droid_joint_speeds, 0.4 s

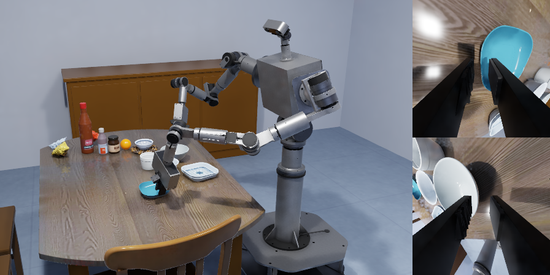R joints 113 -59 -68 -105 61 101 54, 370 -347 96, 23 39 -89, -45 -77 -45, 26. L joints 9 88 -64 -32 -52 73 -46, 591 130 51, 10 -41 -91, 20 -89 42, 21. Camera 949 1680 858, -32 -88 -34, -94 34 0

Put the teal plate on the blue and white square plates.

[0.00, 0.00, 0.00, 0.00, 0.00, 0.00, 0.00, 0.62, -0.05, 0.11, 0.00, 0.30, -0.01, -0.18, 0.11, 1.00]
